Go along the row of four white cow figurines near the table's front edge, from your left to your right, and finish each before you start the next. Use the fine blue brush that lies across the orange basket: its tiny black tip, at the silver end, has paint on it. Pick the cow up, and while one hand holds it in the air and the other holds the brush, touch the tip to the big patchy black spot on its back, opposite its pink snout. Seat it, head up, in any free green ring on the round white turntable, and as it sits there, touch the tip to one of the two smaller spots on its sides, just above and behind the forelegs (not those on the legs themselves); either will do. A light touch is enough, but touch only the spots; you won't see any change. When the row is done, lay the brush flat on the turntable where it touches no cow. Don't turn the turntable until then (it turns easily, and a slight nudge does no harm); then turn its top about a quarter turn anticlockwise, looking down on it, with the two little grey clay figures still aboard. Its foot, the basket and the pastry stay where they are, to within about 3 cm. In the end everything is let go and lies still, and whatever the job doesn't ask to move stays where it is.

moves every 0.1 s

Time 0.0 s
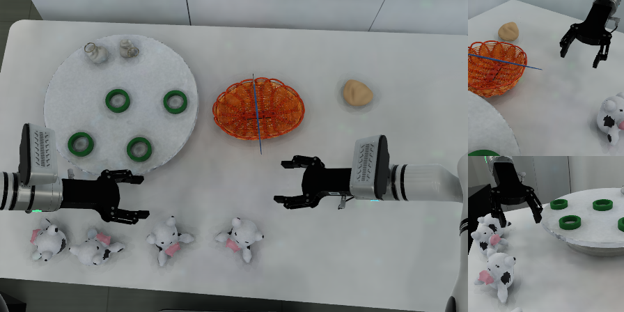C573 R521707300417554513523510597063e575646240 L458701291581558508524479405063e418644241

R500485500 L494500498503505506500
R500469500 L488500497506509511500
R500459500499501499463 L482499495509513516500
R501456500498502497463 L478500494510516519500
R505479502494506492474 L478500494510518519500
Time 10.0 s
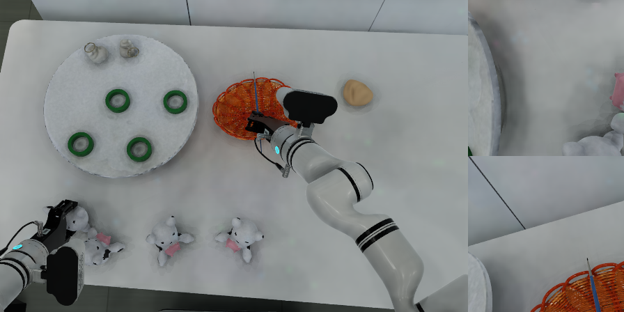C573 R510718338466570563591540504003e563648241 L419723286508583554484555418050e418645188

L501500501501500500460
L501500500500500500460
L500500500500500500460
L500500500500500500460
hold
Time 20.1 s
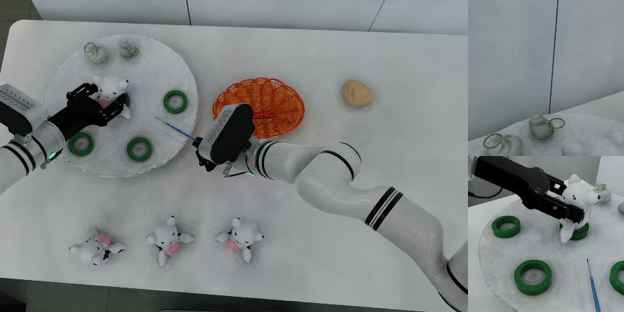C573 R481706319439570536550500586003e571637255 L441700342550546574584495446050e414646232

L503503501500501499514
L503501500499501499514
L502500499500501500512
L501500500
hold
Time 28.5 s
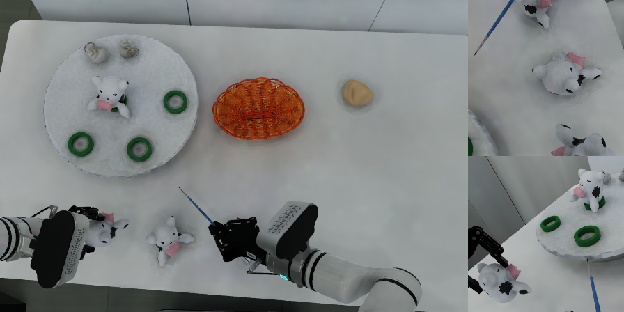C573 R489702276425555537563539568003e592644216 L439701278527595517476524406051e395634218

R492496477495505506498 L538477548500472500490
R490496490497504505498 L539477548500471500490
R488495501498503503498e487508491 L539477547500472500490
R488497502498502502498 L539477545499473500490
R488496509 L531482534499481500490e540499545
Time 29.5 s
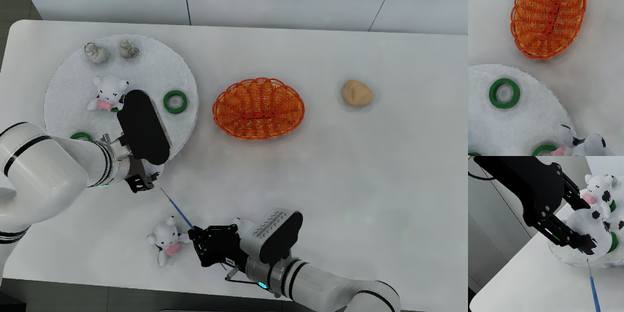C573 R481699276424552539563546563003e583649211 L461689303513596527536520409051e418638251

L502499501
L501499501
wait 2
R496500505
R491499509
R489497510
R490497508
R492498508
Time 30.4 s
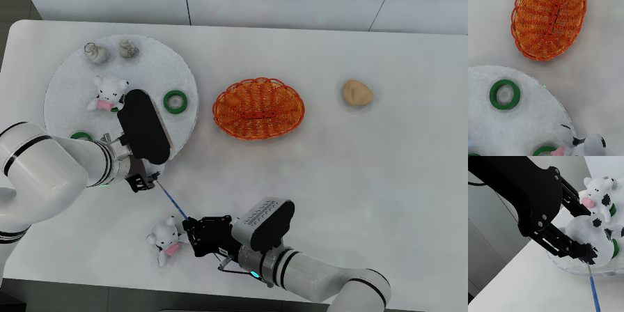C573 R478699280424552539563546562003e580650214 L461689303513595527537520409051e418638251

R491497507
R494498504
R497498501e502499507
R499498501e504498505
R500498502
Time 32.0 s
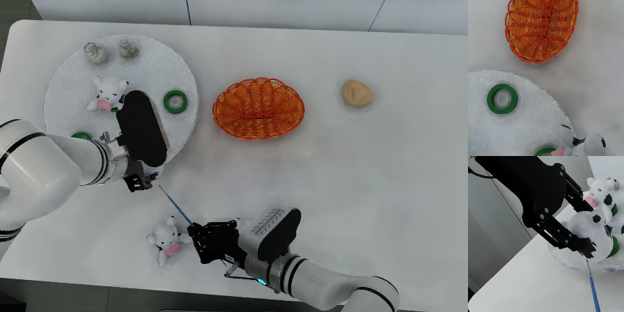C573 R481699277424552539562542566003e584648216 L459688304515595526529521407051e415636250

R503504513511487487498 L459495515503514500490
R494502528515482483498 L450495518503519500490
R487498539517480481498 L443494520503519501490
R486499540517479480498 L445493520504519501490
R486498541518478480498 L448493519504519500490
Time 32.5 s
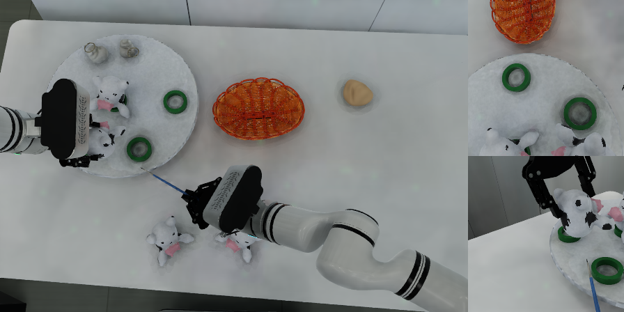C573 R477698293431565531544504590003e580641242 L436686313524594523492526404051e401627247

R487498542518479481498 L451495518503518500490
R487497544518480481498e465468550 L465505514502511500490
R487497543518480480498e460468541 L479515511502506500490
R477500533514484484498 L491520505501503500490
R469502525510488488498 L498520503
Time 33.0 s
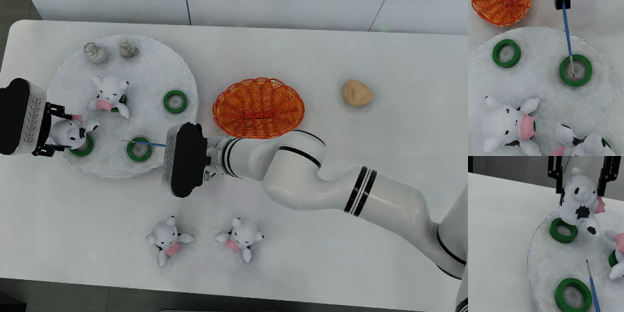C573 R471697314442575531512470595003e565627265 L423691318528594521476528407051e398622249

R469503510504493494498 L500512501
R473503501 L499505500
R487505498
R497504498
R503503499
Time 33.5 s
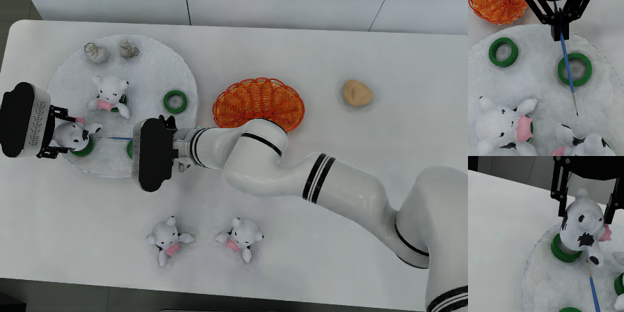C573 R460698317444577531504466594003e553624268 L423694318528594521476528407051e399624248

R503503499
R503503499
R502502499
R501502500
hold
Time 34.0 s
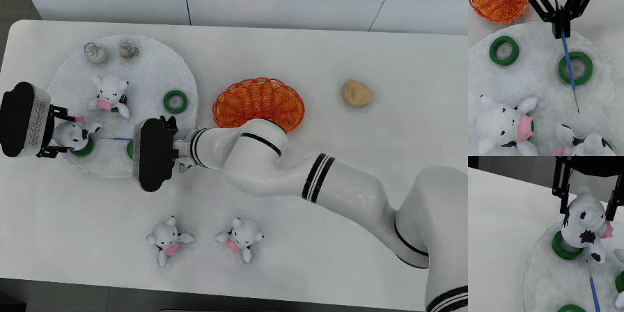C573 R461698317444577530504466594003e552624268 L423694318528594522476529407051e399624248

hold
hold
hold
L500503499
L500506499
L499509498
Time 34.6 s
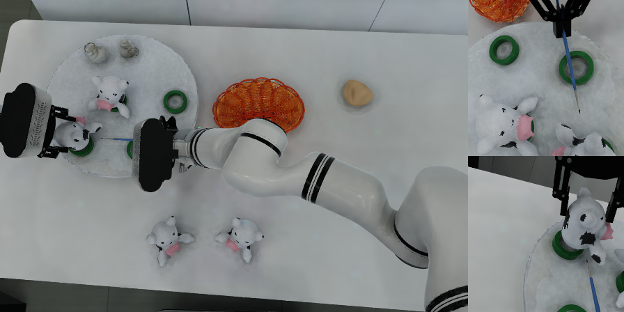C573 R461698317444577530504466594003e552624268 L423695319528593522476529407051e399624248

L499509498
L500506498500500500514
L500502499500500500513
L500501499500500500512
hold
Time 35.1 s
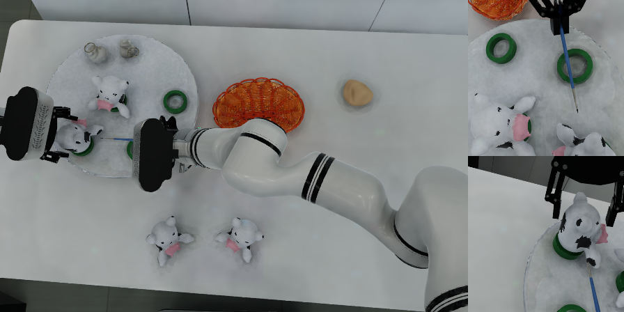C573 R461698317444577530504466594003e552624268 L423697318528593522476529407062e399625248

hold
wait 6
L495486496
L491472493
L491465486498497499500
L495466478495495497500
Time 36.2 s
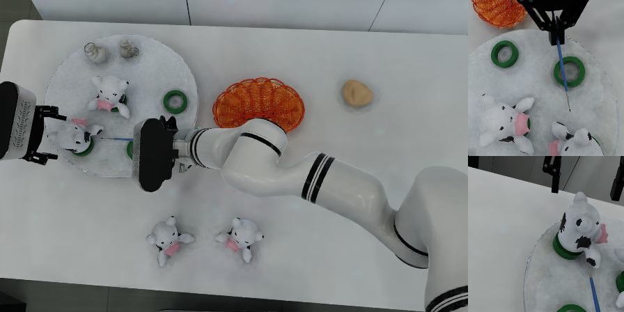C573 R461698317444577530504466594003e552624268 L422687314529593520479527406062e396623245

L508487469492491492500
L519506463489486489500
Re502494504 L529522455485484487500
Re502493504 L533526456485483486500
R492499503 L535528455486482485500
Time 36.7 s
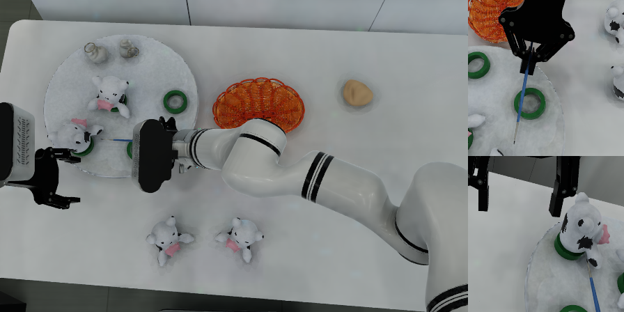C573 R461699317445578530504466594003e551622268 L433692294543590510509506401062e396630235

R483502503 L535529455486482485500
R480502499 L534528456485482485500
R483501498 L534527458486483485500
R487502499 L526520468490487489500
R487501499 L519514477492491492500
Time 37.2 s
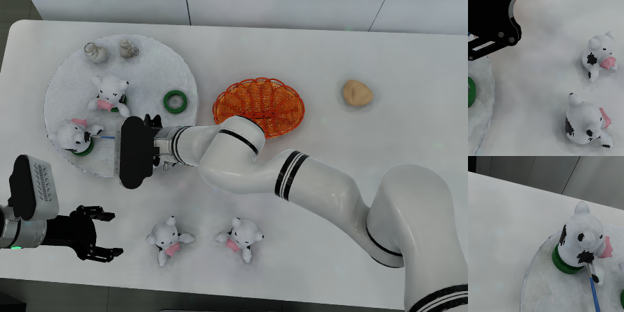C573 R454700318445578530504466594003e544622268 L447704274560580504534479408062e402642219

R491500499 L509506491496495496500
R495499499e497494503 L503502497e506505497
Re500494503 Le504503500
R500498502
R500498502
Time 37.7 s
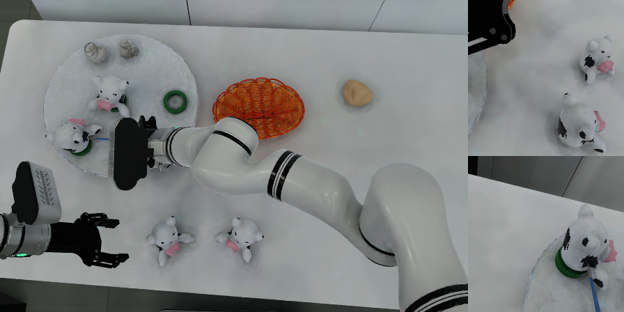C573 R452700318445578530504466594003e542621268 L448705272562579504537475410062e404644217

hold
hold
hold
hold
hold
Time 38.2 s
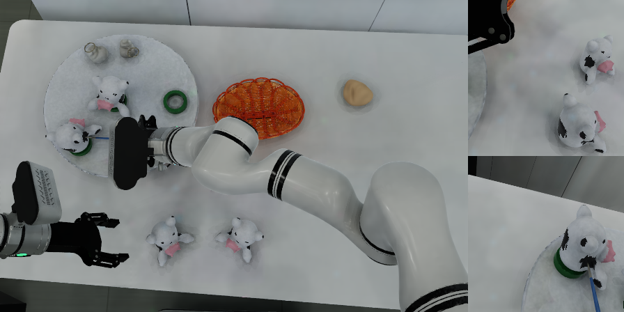C573 R452700318444577530504466594003e543620268 L448705272562579504537476410062e405644217

hold
R512498499 L510504503
R524496499 L521508507
R543497500502495500498 L526510509
R553495498503490501498 L525511509
R559496497502485503498 L522511507
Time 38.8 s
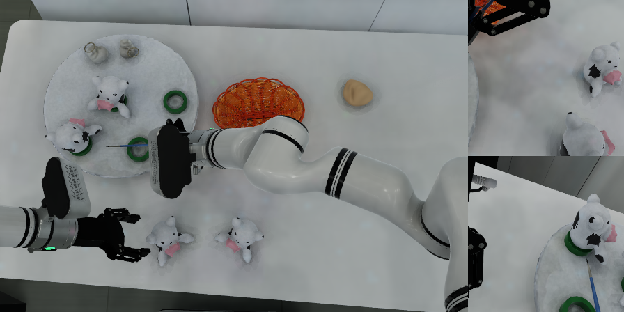C573 R464697315441576526495464593003e559621269 L457709275562579504536476410062e409646219

R557494496503480504498 L519511506
R554494495502481505498 L515511504
R551494493501482505498 L512511503
R539497494500487504498 L510511501
R526498496499491503498 L510511501
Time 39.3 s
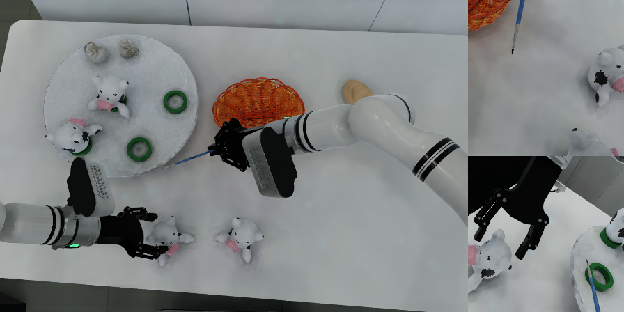C573 R489694311429570508465456583003e579623263 L464715276562579504537476410062e414649221

R512499496499495501498 L506507501501500500460
R505500499 L503502500501500500460
L499501500500500500460
L499502499499500500460
L499502499500500501460
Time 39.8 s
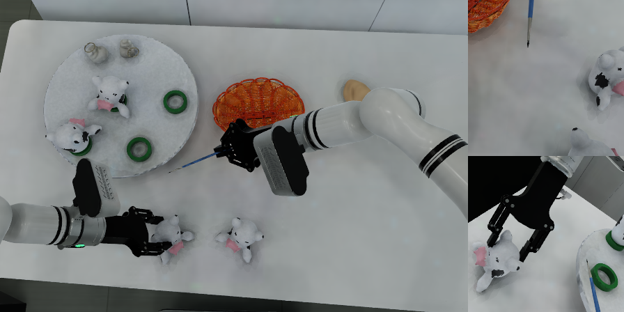C573 R492693310428570505462456581003e579623263 L466716277562578504536476410047e415649221

L499502499500500501460
L498502499
L499502499
L499501499
hold
L499501499
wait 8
R504499496501496501498 L499487499
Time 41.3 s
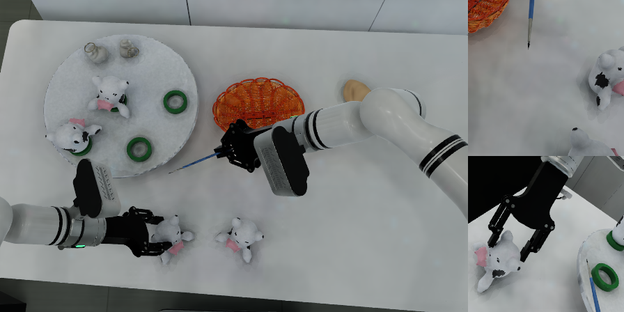C573 R492693310428569504461455581003e579623263 L466715276562579504536476410047e414649221

R509498493502492502498 L499473499
R506499491501493501498 L500468502502504500490
R499499489501495501498 L500472503503507500490
R492499488501495501498 L499477505506517502490
R490501488501496501498 L498482506508526504490
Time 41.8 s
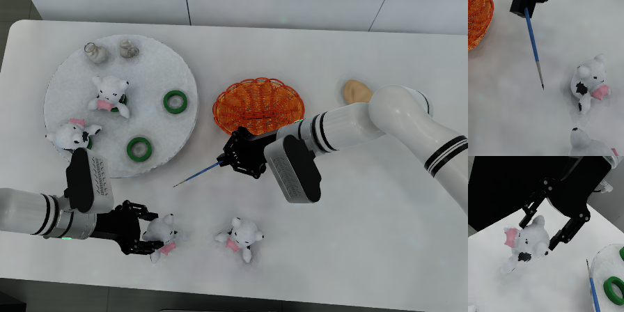C573 R492693305426568498454453575003e580623262 L464704276559581498521482404047e410645226

R487501489 L498485507508525504490
R486501491 L499486507507522503490
R492501495 L499486505507524502490
R497501497 L499484506507526501490
L499485506506524500490
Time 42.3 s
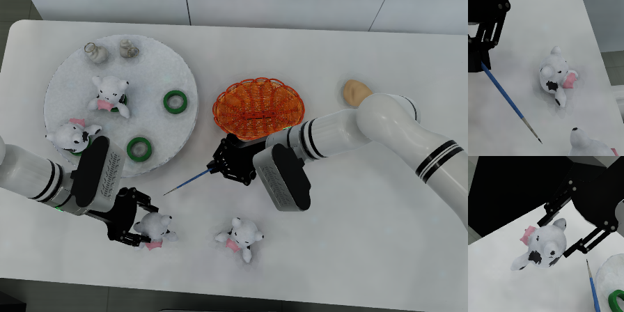C573 R489693303426567497454452574003e579624262 L462699279551585483478494403047e408638242

L499486506506523500490
L499486506505522499490
L500486506504522499490
L499485506505526498490
L499484506505529497490
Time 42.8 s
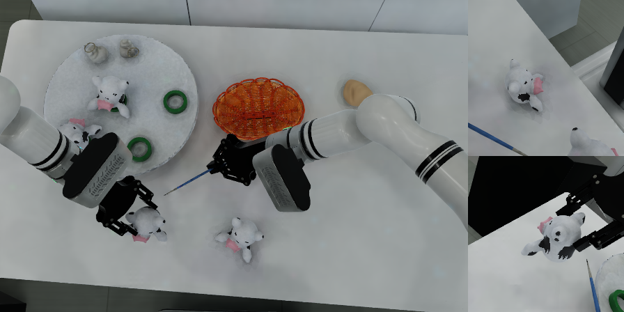C573 R489693303426568497453452574003e579624262 L460694280541586470439502421047e411629255

L499484507504525497490
L501485506503522497490
L502490504502513498490
L504494503501504498490
L503497501
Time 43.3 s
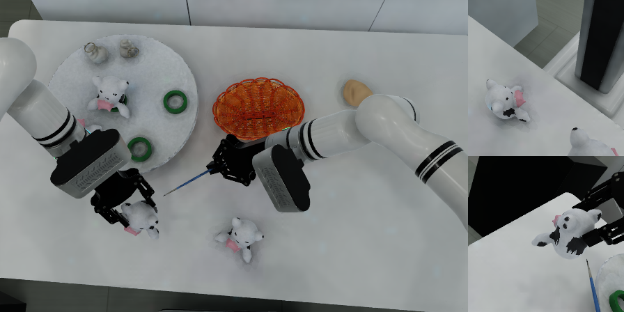C573 R488693302426568497453452574003e579624262 L459690282535586463422506438047e416622263

L503497500
L504497500
L504497500
L502499500
hold
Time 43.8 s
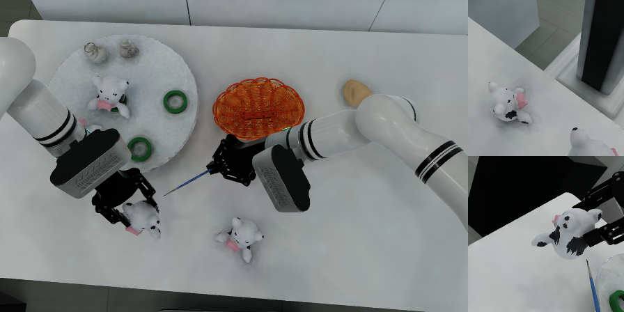C573 R488693302426568497453452574003e579624262 L460690282536586463422507438047e415622263

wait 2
R495500496
R490501491
R489501491
R491501494
R491500495
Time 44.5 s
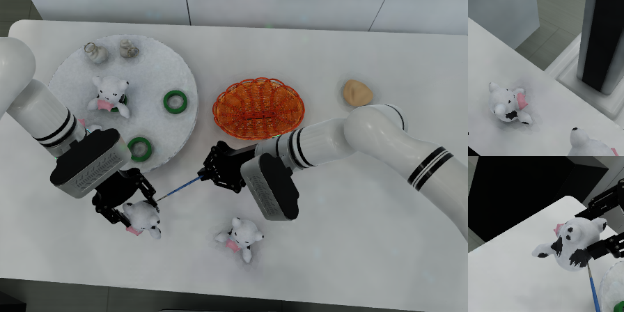C573 R484693299426568497454452575003e579625262 L460690282536586463422507438047e415622263

R490500494
R494500497
R497499498
R498499498
R498499498
R498499498
R498499498
R499500498
R499500498
R499500498
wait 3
R512499506
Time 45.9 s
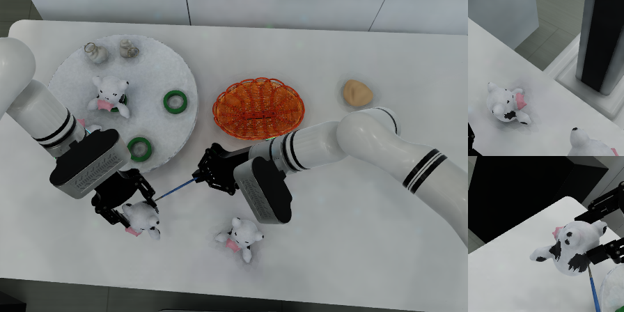C573 R482694299426568498454452574003e578625262 L459690282536586463421506438047e415622263

R525498514499501500498
R530497518495510500498
R528497520492519500498 L497500497
R518497512489526501498 L497500497
R511499507487531501498 L498500498
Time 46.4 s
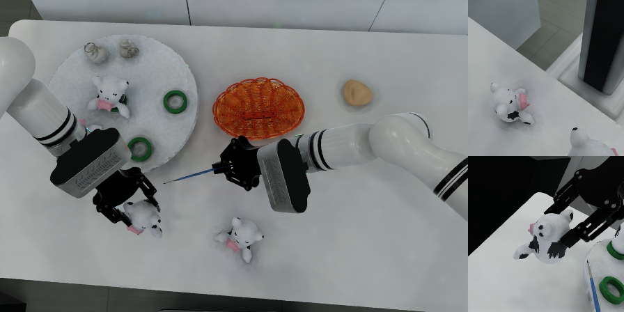C573 R491691302425566506477465591003e586625258 L460690282537585463422507438047e415622263

R507499504487531501498 L500499511499490502490
R508498506488531501498 L502498523499479503490e494495500
R507497506489531501498 L503497533500472503490e492496498
R506496505489530500498 L502496535499469502490
R504494505488531501498e497525482 L502497536498468501490
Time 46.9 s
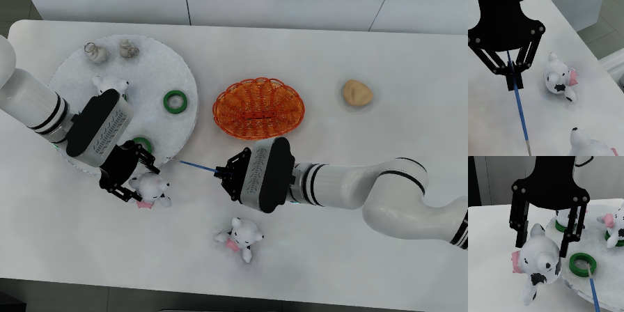C573 R492691300433569527531493595003e592624253 L462688296545587479455502411047e413621262

R503494504487532501498e488538476 L502497535498469500490
R503496502488531501498 L502497536498468499490
R503497501487531502498 L502497536497468498490
R502496501486531502498 L503498535497469495490
R501496500486531502498 L504498535496469494490
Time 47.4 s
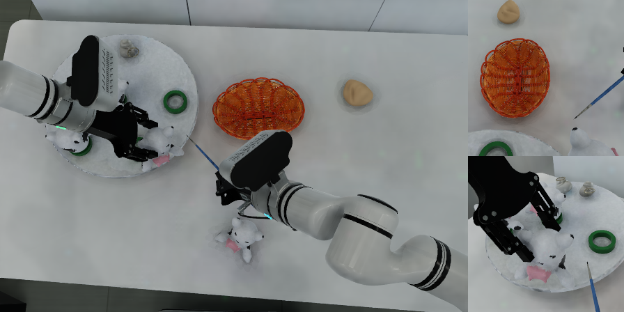C573 R493690299451577541578517561003e580640246 L464686315554584504512497401047e412624260

R499495500487529502498 L504498535495469493490
R498494500488527502498 L505497535496470491490
R493495502490523502498 L504498534495470489490
R487497502491518501498 L503498534495471489490
R478498502492517501498e466488520 L503498534495473488490
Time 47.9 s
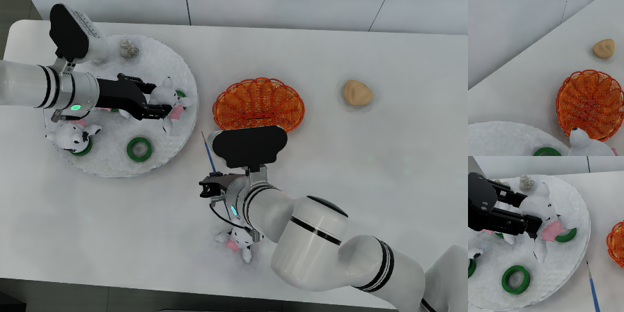C573 R491689297465584541594528522003e562644248 L466685331559577525557483419047e414628258

R469496501493517501498e462484522 L504498532495474488490
R471495502496512500498 L503509521496482492490
R474495502497509501498 L503518511499491495490
R471497502496510501498 L501525503499496497490
R464497501496512501498e468470520 L500525501
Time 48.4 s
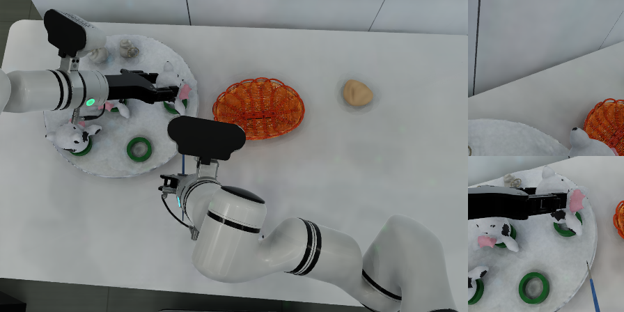C573 R475688296475589538595530493003e544636256 L467691341560571537573471438047e418632257

R471498511499507501498 L501514500
R483501523501503500498 L502503501
R495506531501503501498 L502498502
R497507530e503484514
R501504521e505486512
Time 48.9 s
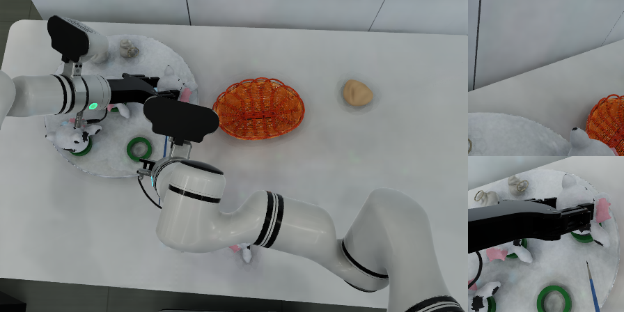C573 R468692304476589537595530489003e539628262 L468694341560571537573470439047e419632257

R502497514
R500497507
R501498507
R501498507
R501498507
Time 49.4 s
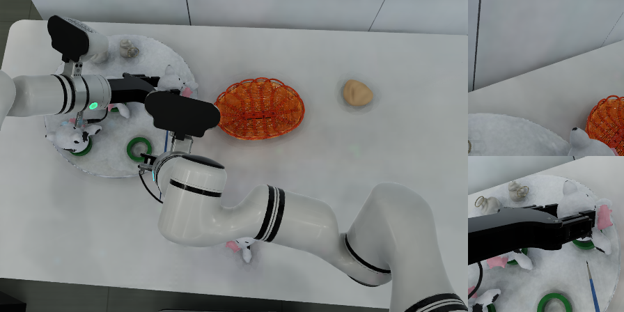C573 R468691306475589538594531489003e539627263 L468694341560571537573470439047e419632257

R501498505
R501499503
R501499502
hold
hold
